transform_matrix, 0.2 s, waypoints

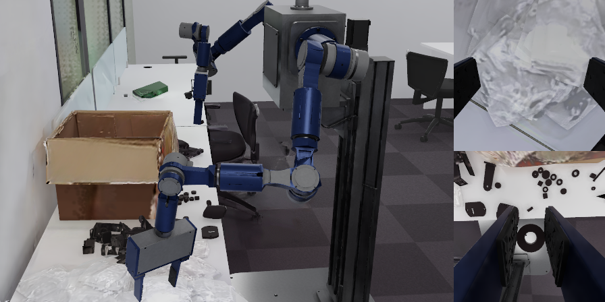R 363 -210 322, 11 9 -99, -9 -99 -11, 21. L 508 509 127, 15 -22 -96, -85 -53 -1, 86. Base. Camera 459 1603 867, -10 -93 -34, -99 11 0
right matrix: 0.989 -0.093 0.113 0.363 -0.104 -0.990 0.095 -0.210 0.103 -0.105 -0.989 0.322; gripper: 0.021
left matrix: 0.509 -0.848 0.148 0.508 -0.818 -0.530 -0.223 0.509 0.267 -0.007 -0.964 0.127; gripper: 0.086
base: 0.000 0.000 0.000

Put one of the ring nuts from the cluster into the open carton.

right matrix: 0.969 -0.101 0.224 0.450 -0.135 -0.981 0.142 -0.205 0.206 -0.168 -0.964 0.359; gripper: 0.010
